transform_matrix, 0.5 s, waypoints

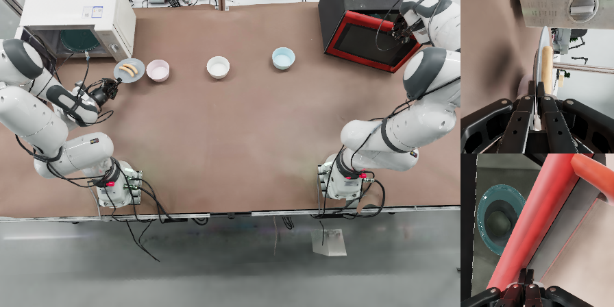R 543 -735 269, 45 11 -89, -87 -18 -46, 2. L 461 526 92, 81 -52 -28, 25 -13 96, 4. Camera -267 -14 1202, 29 0 -96, -3 -100 -1
right matrix: 0.210 -0.868 0.451 0.543 -0.978 -0.181 0.106 -0.735 -0.011 -0.463 -0.886 0.269; gripper: 0.002
left matrix: 0.533 0.254 0.807 0.461 0.845 -0.127 -0.519 0.526 -0.030 0.959 -0.283 0.092; gripper: 0.004

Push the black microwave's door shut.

right matrix: 0.237 -0.817 0.526 0.596 -0.972 -0.197 0.131 -0.754 -0.003 -0.542 -0.840 0.270
left matrix: 0.379 0.251 0.891 0.437 0.926 -0.103 -0.364 0.609 0.000 0.963 -0.271 0.107; gripper: 0.000
